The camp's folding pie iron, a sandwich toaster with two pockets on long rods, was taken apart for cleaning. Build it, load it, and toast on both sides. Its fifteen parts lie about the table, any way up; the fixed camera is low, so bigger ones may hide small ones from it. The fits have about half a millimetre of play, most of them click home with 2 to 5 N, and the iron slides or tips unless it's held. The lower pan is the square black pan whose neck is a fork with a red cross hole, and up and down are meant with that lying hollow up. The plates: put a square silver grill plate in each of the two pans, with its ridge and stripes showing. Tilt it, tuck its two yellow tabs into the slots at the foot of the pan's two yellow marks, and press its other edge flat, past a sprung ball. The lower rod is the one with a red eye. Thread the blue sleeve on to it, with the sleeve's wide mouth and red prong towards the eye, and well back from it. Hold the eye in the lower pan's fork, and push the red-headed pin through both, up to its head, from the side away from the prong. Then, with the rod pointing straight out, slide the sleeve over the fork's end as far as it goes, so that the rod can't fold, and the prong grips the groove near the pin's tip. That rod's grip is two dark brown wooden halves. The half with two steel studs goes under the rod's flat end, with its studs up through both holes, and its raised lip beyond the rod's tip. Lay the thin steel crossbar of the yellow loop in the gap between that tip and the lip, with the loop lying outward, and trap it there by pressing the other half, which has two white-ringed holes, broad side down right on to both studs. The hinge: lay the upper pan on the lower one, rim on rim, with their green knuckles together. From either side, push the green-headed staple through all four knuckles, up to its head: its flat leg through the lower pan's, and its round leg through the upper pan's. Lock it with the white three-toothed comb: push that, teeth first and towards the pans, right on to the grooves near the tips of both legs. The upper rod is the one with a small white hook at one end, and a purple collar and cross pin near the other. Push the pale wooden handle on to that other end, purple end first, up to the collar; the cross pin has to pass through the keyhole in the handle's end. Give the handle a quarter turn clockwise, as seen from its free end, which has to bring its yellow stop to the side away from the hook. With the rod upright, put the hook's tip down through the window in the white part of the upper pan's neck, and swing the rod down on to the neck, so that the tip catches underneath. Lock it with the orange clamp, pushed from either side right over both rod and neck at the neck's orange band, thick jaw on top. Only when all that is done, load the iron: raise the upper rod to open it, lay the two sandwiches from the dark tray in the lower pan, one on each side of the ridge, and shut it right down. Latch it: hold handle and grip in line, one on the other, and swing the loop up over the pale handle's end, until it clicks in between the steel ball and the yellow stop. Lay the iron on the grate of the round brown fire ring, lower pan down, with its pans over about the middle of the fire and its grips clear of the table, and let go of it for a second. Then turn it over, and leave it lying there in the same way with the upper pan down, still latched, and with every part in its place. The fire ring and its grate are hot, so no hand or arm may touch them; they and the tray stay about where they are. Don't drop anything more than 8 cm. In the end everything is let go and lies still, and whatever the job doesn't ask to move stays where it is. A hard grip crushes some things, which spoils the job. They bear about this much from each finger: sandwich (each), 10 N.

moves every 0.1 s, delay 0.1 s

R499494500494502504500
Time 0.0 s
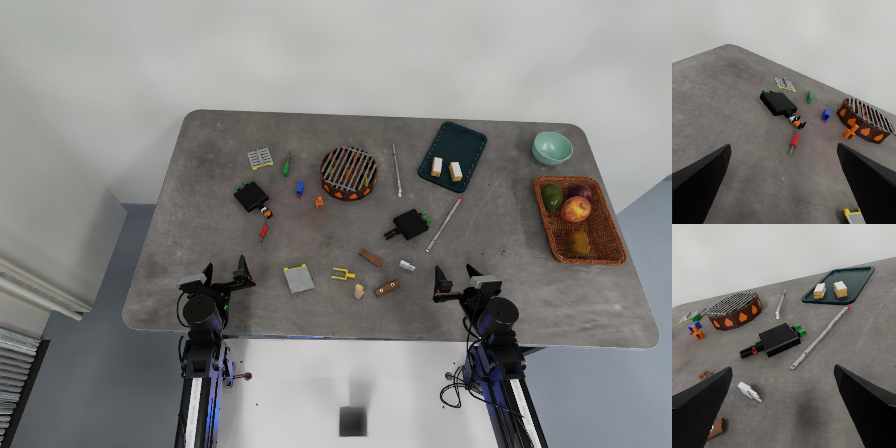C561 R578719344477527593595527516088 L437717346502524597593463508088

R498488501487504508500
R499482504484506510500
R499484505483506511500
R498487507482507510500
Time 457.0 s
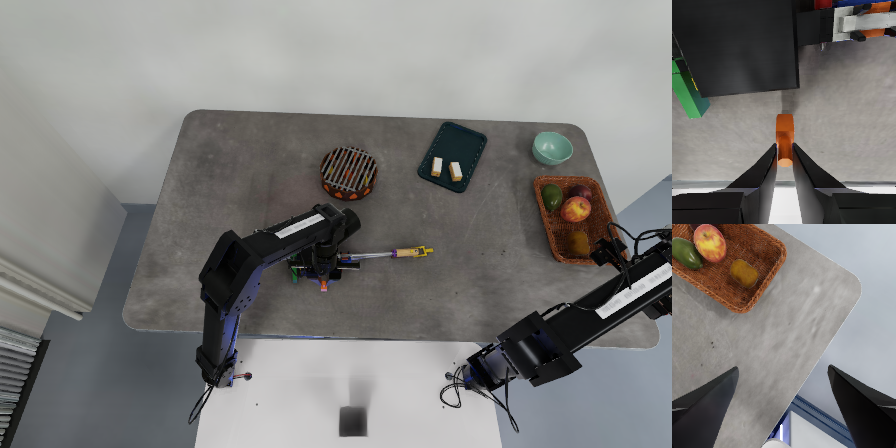C561 R648681321530592527553507416081 L497734336498598480600501496010

R491505536502505508500 L502480508510503504490
R489505535501505508500 L502481509512503505490
R486507534501505508500 L502481510513503505490
R485507533500505507500 L502481511513503504490
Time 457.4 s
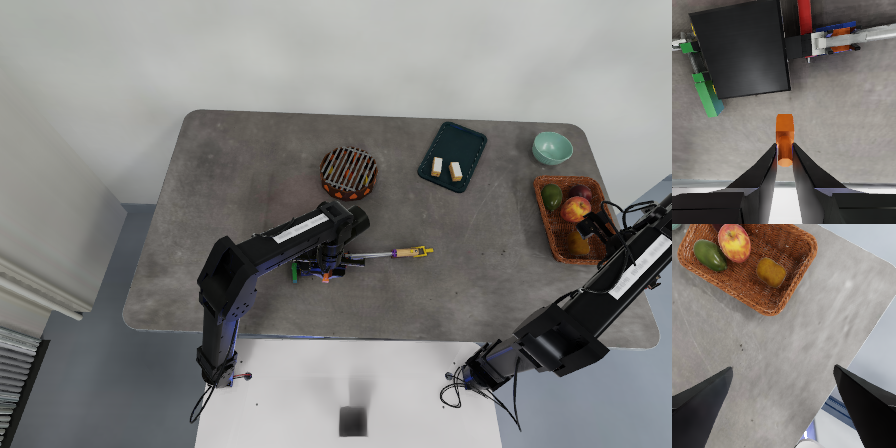C561 R644684338520594529549516414087 L499726339492600496599508492010

R483507532500505507500 L503483511513502504490
R482508532499505507500 L503486511514502504490
R481508531499504507500 L504487511514502504490
R479509529498504506500 L505490512515502502490
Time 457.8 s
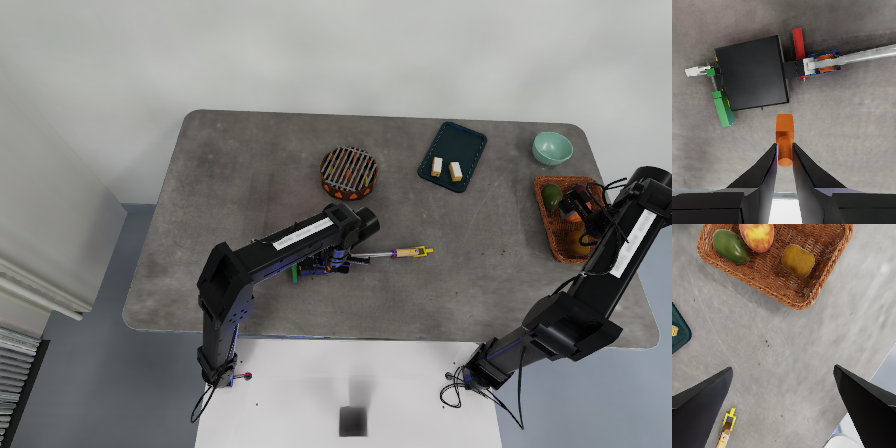C561 R638686349514595528545520413087 L500721342488599509599513490010

R477509527498505505500 L506493512515502502490
R476509527498505505500 L507496512516501502490
R475509526498505505500 L507499511516501501490
R474510524497505505500 L507499511516501501490
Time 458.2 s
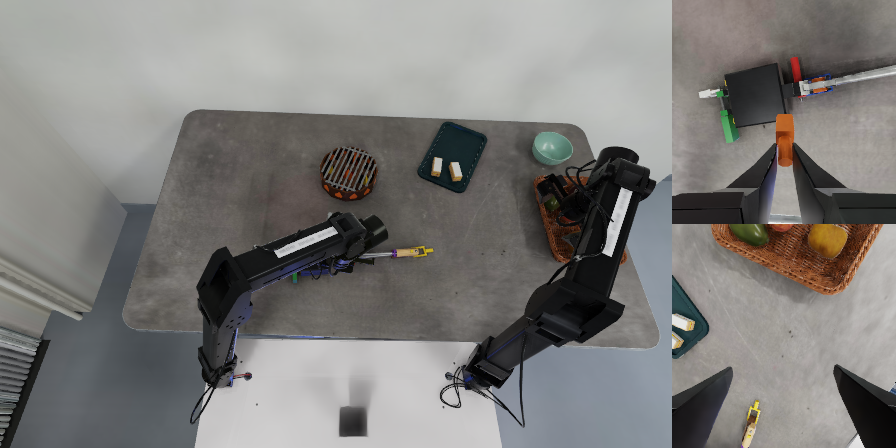C561 R629689361508596527541522411087 L502720345485595527598518490010

R474510523497504504500 L508498512516501500490
R473510521496504504500 L509498511516500500490
R471510520496504503500 L509497510516500499490
R470511519496505503500 L509497509516500499490
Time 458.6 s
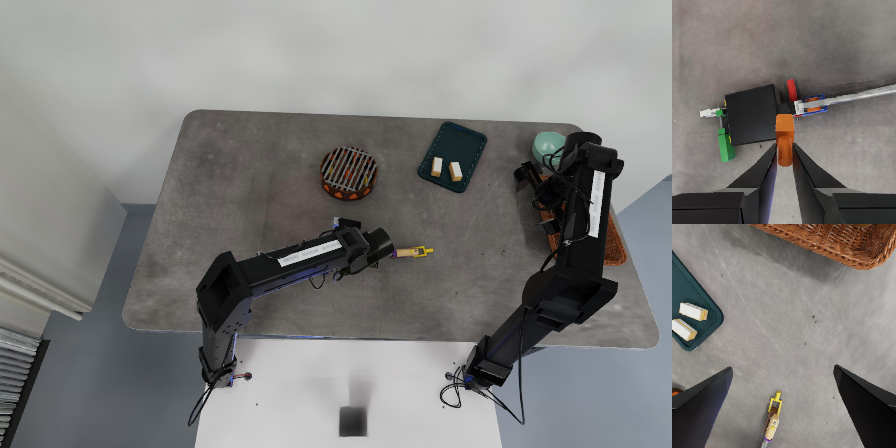C561 R618692370503597525537522410087 L505720348485589543597521491010

R470512517496505503500 L508496508516500498490
R470512515496505503500 L508495507516500498490
R469511515496504502500 L509493507516499498490
R468511513496504502500 L509493506516499497490
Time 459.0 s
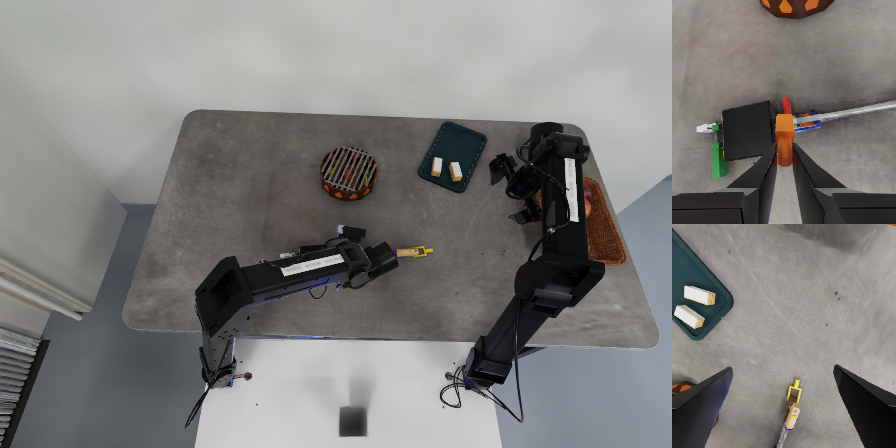C561 R605696378499598521533521408087 L507720350486580559597522494010

R467512511496504501500 L508494505516499497490
R467513510495505501500 L508494504516499497490
R466513509496504501500 L509497504517499496490
R467513507495504501500 L510500503517499495490
